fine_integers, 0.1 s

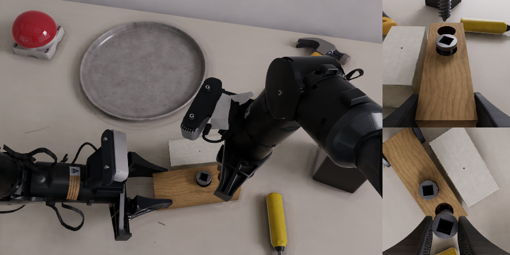R 348 -62 113, 5 25 -97, 96 -26 -1, 24. L 312 41 43, 30 -83 -48, -94 -34 1, 48. Camera 92 -52 632, 50 9 -86, 19 -98 0
34822,-6218,11344,-23565,-17946,-2894,2366,31230,4088,4326,18804,-13036,11040,4813

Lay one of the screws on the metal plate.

35490,-5952,11700,-24142,-17074,-3240,1847,31247,4091,4327,18809,-13035,11050,504
